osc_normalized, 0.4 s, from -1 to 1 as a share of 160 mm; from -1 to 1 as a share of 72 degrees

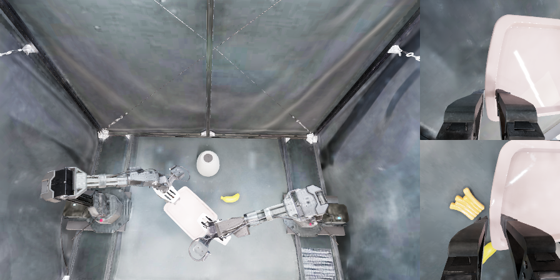R -76 -18 114, 14 16 -98, 60 77 21, 14. L 36 170 119, -14 -15 -98, -59 -78 21, 13. Camera -217 0 1250, 45 -1 -89, 2 -100 2

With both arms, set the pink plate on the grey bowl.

[0.638, -0.191, 0.150, -0.002, 0.001, 0.142, 1.00, 0.427, -0.107, 0.153, -0.006, -0.003, 0.138, 1.00]
